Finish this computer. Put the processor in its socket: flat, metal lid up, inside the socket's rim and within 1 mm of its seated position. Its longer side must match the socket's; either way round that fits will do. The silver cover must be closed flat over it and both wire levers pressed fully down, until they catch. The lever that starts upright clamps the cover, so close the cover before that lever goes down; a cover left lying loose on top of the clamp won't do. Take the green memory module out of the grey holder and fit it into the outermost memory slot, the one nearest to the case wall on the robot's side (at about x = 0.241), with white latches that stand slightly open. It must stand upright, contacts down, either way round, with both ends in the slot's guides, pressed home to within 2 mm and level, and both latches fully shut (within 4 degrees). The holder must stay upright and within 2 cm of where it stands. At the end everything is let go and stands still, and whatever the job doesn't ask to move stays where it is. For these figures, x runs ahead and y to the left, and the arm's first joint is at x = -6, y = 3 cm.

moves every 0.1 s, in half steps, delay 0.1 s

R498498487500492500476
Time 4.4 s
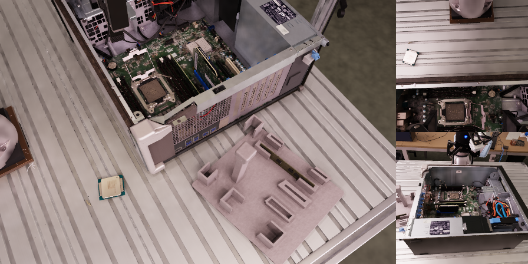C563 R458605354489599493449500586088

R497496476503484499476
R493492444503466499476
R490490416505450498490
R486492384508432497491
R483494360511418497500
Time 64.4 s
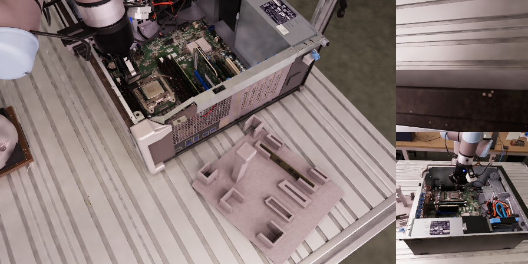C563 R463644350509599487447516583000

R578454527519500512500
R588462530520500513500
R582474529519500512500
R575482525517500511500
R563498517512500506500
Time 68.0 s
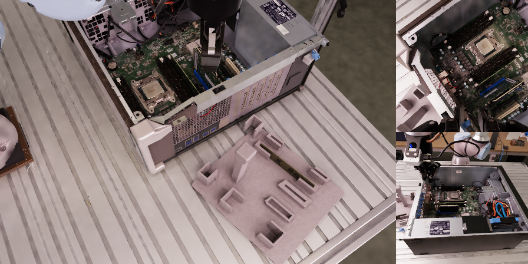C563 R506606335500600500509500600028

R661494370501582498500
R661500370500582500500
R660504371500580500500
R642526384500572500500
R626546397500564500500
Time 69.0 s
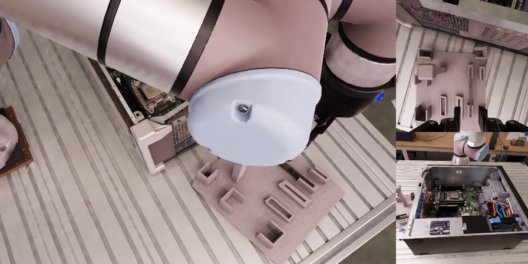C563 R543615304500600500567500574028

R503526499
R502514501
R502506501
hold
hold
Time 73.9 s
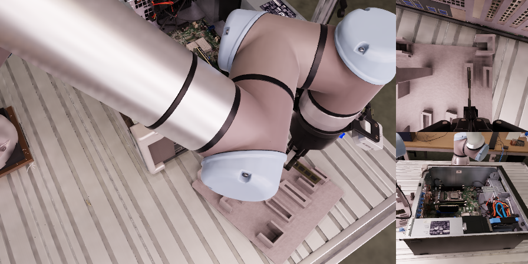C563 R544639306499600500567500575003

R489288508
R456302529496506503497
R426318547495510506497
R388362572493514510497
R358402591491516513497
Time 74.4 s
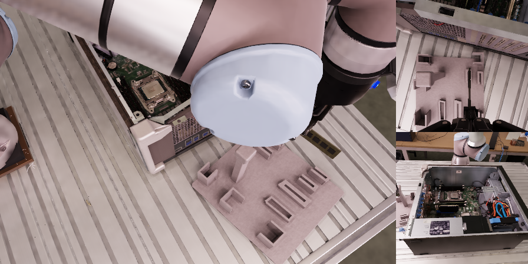C563 R539608310498600499569503573003

R338440603488518514497
R324468611487520516497
R321482614487520516497
R317490617485520515497
R315494616485520515497
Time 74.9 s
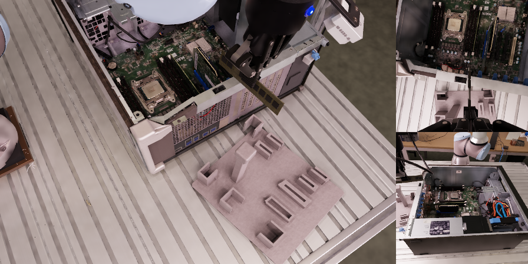C563 R517601324490599494574511566003

R315498616484520517497
R315514609484520518497
R314530601480520521497
R327568577477516526497
R341604554475514530497
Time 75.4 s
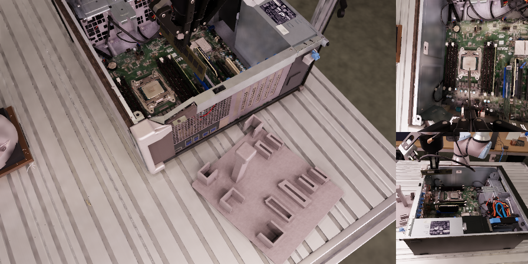C563 R489602341480597487579524557003

R368638524473510534497
R390664499473506535497
R411670481476502533497
R424666472480500530497
R437644469484500521497
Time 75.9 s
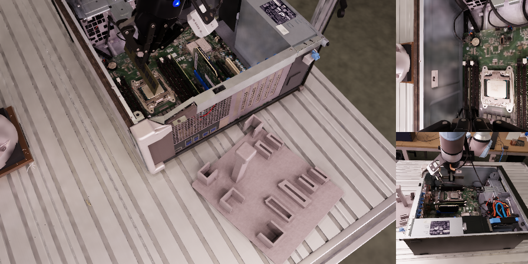C563 R469625344462589475575546548003

R443624470490500515497
R457594475493500510497
R465570480497500505497
R478544486
R487526491
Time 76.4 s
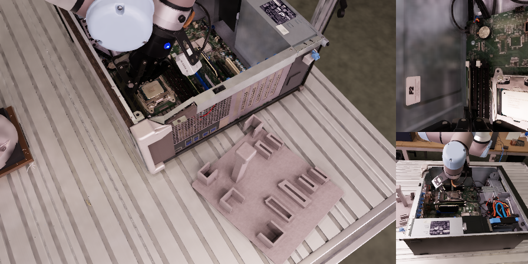C563 R462640341456585471572553546003

R493514496
R496506498
hold
hold
hold
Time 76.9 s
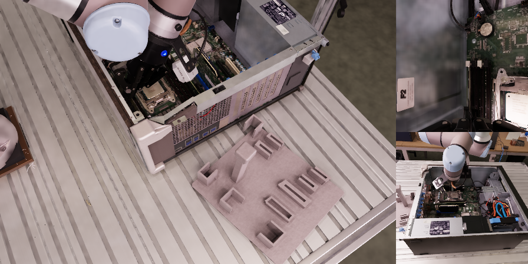C563 R461643340456585471571553546003

hold
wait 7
R498506499
R495510497
R496514495
R494516495
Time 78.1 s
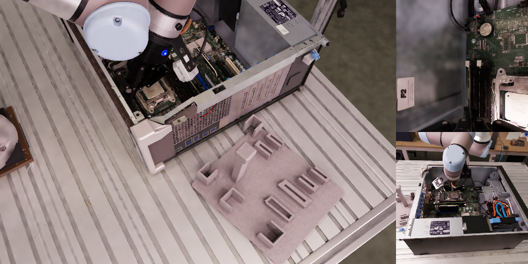C563 R461643340456585471572553546003

R494516495
R494516495
R495512497
R496510498
R496508498
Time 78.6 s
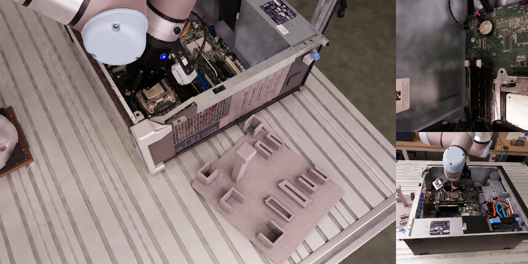C563 R460645340456585471572553546003

R496506498
R496504498
R498504499
hold
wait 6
R500498500500500500514
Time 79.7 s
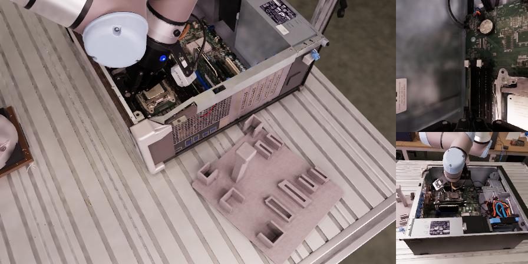C563 R460645339455585471571553546003

R500498500500500500505
R500498500500500500505
R500498500500500500505
R500498500500500500493
hold
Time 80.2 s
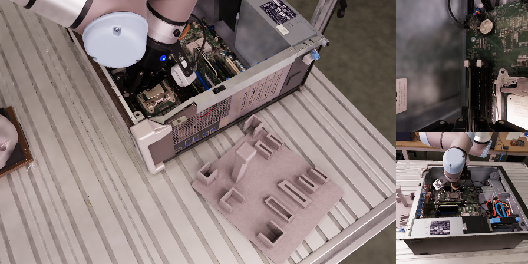C563 R460645339455585471571553546008

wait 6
R501496498496500503500
R499490497495502504500
R497488496495502506500
R496488495494500508500
R494490495494500511500
R494492495494500511500
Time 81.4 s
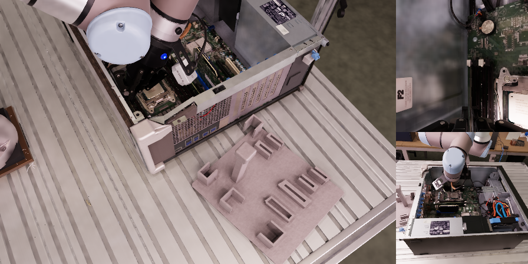C563 R460644339454583470570555545008

R492496494494500511500
R490498493495500509500
R489500492495500504500
R488500494
R489500494
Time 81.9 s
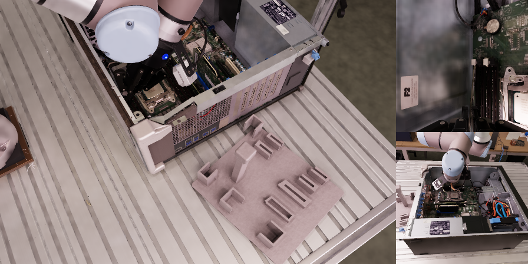C563 R459643338450580468568559543008

R491500495
R495500497
hold
hold
hold
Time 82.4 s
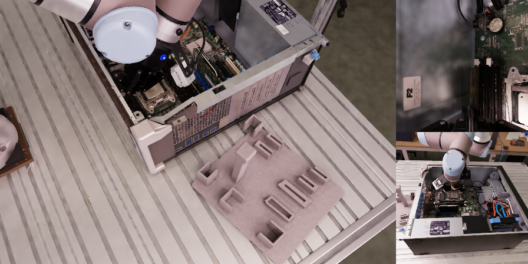C563 R458643338450580467568560543008

hold
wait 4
R502502501
R504502502504502497500
R503504504505504496500
R504506505505504494500
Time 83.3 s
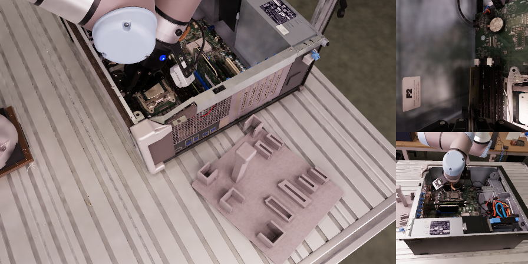C563 R458643338450580467568560543008

R504506505505506494500
R504506505505506494500
R504508505504504493500
R504508502504504493500
R504510502504504493500
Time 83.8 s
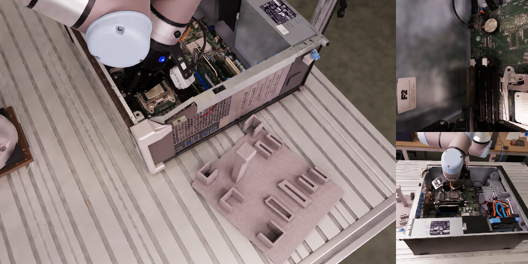C563 R458644338452583471571556542008

R504510502504504493500
R504510502505504494500
R503510504505504494500
R503508504505502496500
R501506503
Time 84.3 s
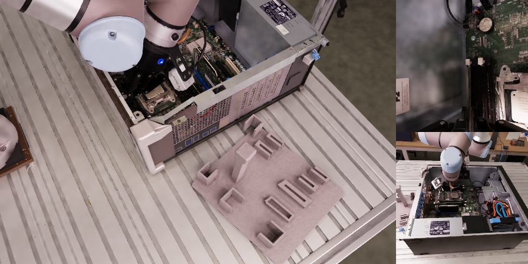C563 R459645338454585473574553542008

hold
hold
hold
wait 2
R500500500500500500492
R500500500500500500492
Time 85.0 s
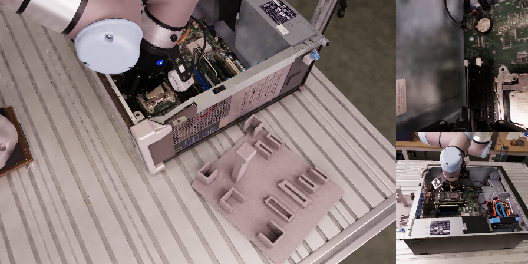C563 R459646339455586474574552542008

R500500500500500500492
hold
hold
hold
hold
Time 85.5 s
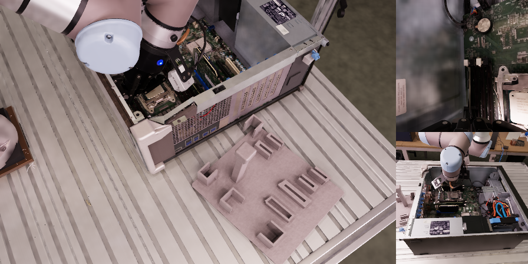C563 R459646339455586474575552542003

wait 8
R504494502498500499497
R505488503497498496497
R507484504496496495497
R509482505494494495497
R508484506496492495497
R508488506497490496497
R508490506499490497497
R508492506499490497497
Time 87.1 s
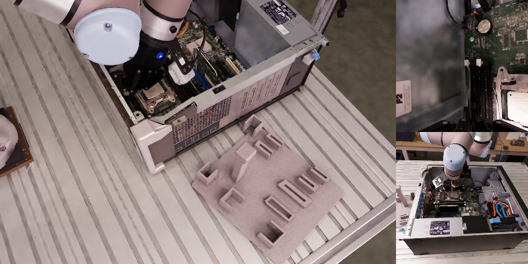C563 R460644339458586471574551543003

R507496504501492498497
R507496504
R505498503
R504498502
hold
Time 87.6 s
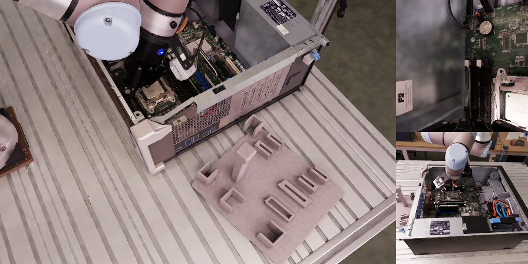C563 R461643340459586470573550546003

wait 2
R501504498
R499508497
R497510496
R494514495
R491514495
R491514495
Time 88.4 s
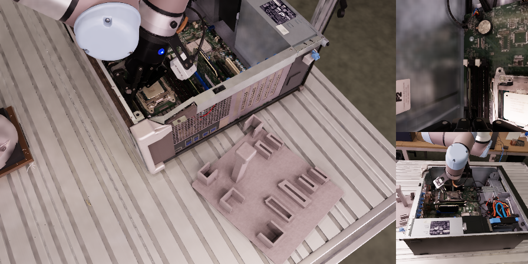C563 R461644340460587470573550547003

R493510496
R493508496
R495506497
R495506497
R495504497
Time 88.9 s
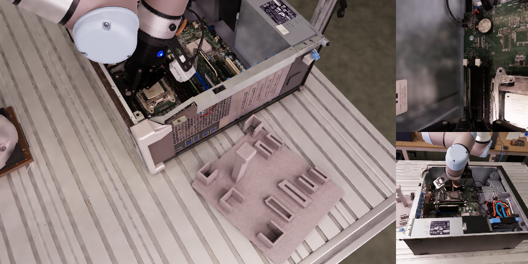C563 R461645340461587470573549547003

R495504497
R495504497
R495502497
R497500501
R499496502
R499492502
R499490502
R496490500
R494492499
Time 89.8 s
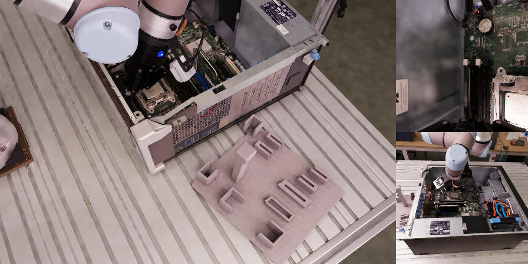C563 R461644340460587470573550547003

R494494499
R495496497
R496498498
hold
hold
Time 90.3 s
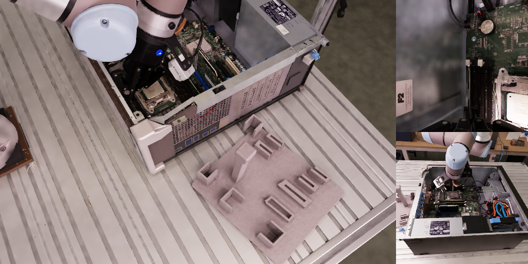C563 R460644340460587470573550547003

hold
R496502498
R496506498
R496508498
R498510499
R500510500
R500510500
R500508500
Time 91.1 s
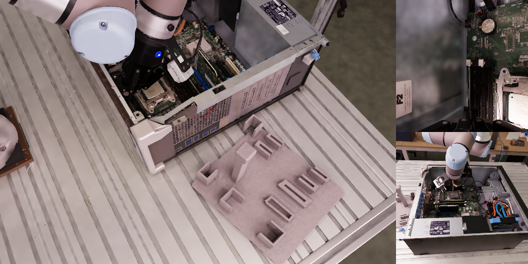C563 R460645339460587470573550547003

R500506500
hold
hold
hold
hold
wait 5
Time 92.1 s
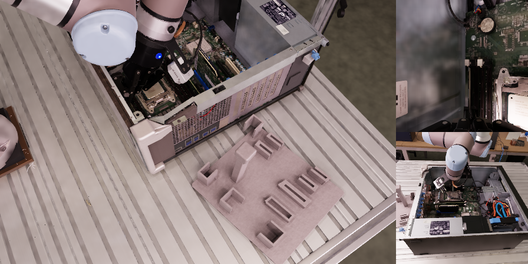C563 R460645339460587470573550547003

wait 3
R500498500500500500514
R500498500500500500505
R500498500500500500505
R500498500500500500505
R500498500500500500493
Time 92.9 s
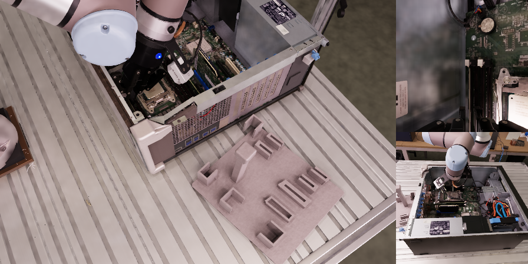C563 R460645339460586470573550547011

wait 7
R500498500499502502500
R500496500499502506500
R500492500497502510500
R500492500498504512500
R498492499497504514500
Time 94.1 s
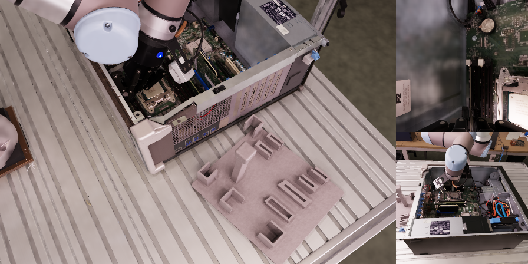C563 R460644339458586470572552546008

R499494497497504514500
R495494497495502513500
R493496496496502512500
R491496495494500511500
R489498492495500509500
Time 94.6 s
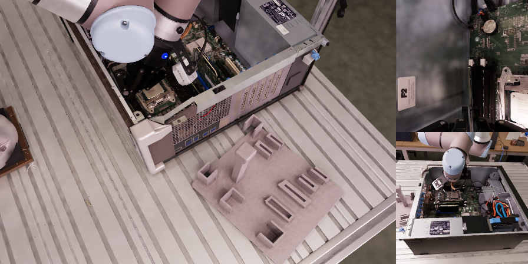C563 R459643339452582469569558544008

R488498494496500507500
R488500494
R489500494
R493502496
R495502497
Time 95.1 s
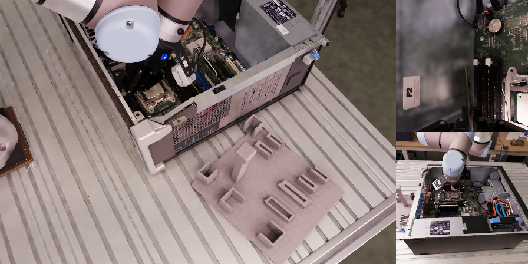C563 R458643338450580468568560543008

R496502498
R496502498
hold
hold
hold
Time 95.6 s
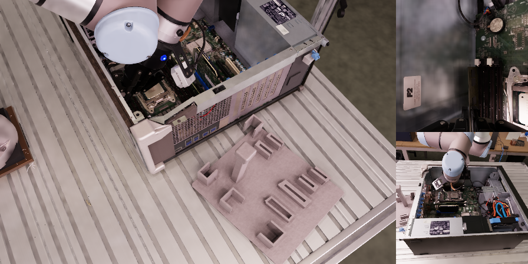C563 R458643338449580467567560543008

hold
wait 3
R502502501501498498500
R504502502502498496500
R503504504503496495500
R504504505504496493500
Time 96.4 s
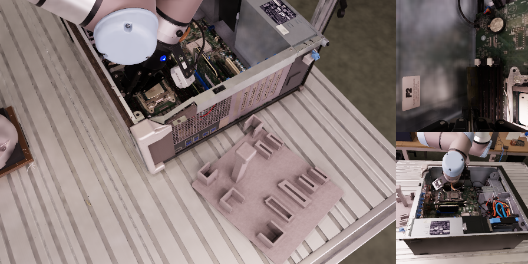C563 R458643338450580468567560543008

R504504505505494491500
R504506505505494491500
R504506505506494492500
R503508504506496492500
R503508504505496494500
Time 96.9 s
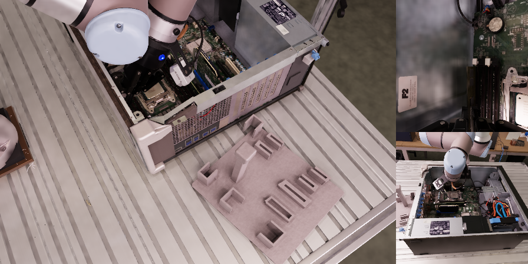C563 R459644338454583468569556547008

R503510504505496494500
R504510502505498494500
R505510503504498493500
R504506502503498495500
R503504504
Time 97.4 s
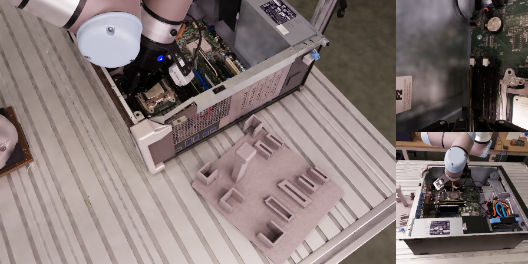C563 R459646338458585469569552549008

hold
hold
hold
hold
hold
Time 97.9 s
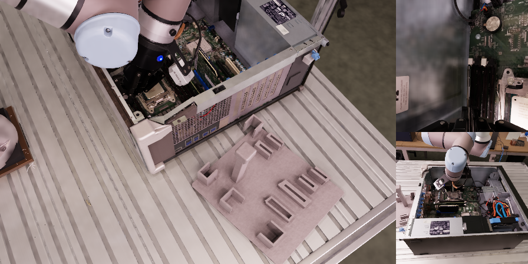C563 R459646339458586469570552550008

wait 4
R501500498500500500492
R501500498500500500492
R501500498500500500492
hold
hold
hold
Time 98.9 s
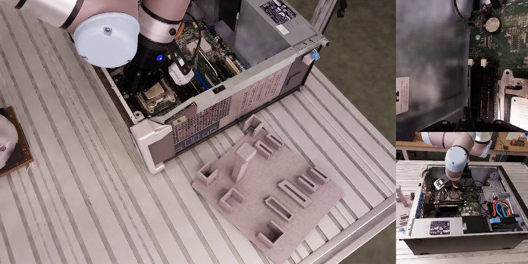C563 R459646339458586470570551550003

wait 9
R502494501502502501497
R504490502
R505486503504504502497
R506484505504504500497
R504488505504506500497
R504490502503508499497
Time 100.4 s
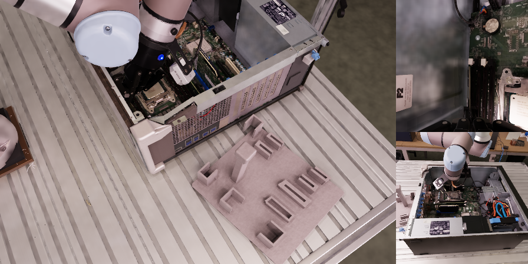C563 R460645339458586471570551550003

R502494501503510499497
R502496501501510498497
R500498500501508498497
R500498500501506498497
hold
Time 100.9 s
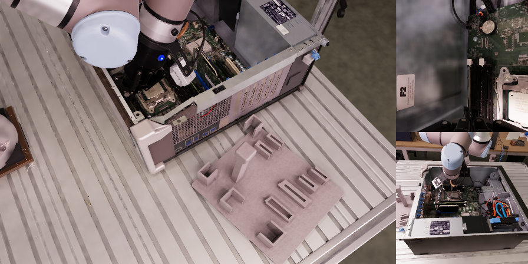C563 R460644339457586474572550547003

hold
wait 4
R502504501
R502506501
R502508501
R499510502
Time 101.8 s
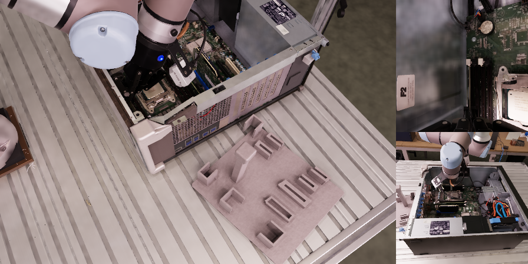C563 R460644339457587475574549546003

R499510502
R499510502
R500508500
R500506500
R500504500
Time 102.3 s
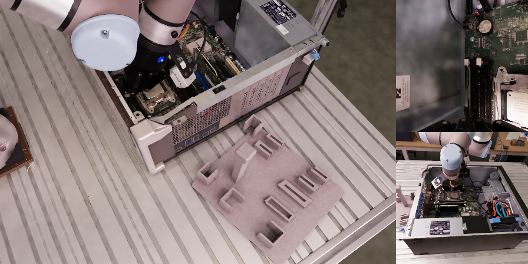C563 R460645339457587475574549546003

hold
hold
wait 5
R500500500500500500514
R500500500500500500505
R500500500500500500505
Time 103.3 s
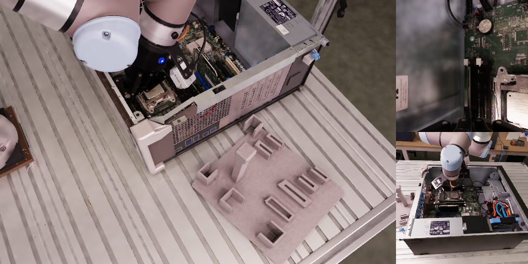C563 R460645339457587475573550546003

R500500500500500500505
R500498500500500500493
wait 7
R502494501497500501500
R502490501494498503500
R502486501493498505500
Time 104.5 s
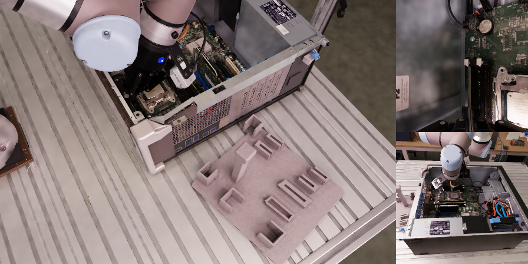C563 R460645339457586474573550546008

R500486500492498507500
R498490499494498508500
R496492498494498508500
R495496497494500508500
R495498497494500508500
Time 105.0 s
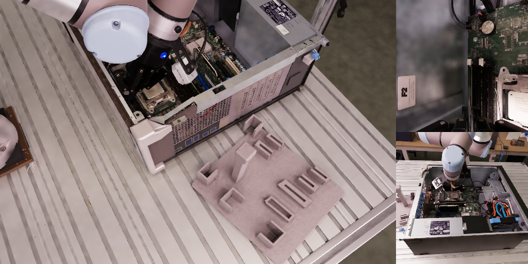C563 R460643339455584471571554545008

R493498496495500509500
R493500496495500509500
R493500496496500507500
R493500496496500507500
R495500497
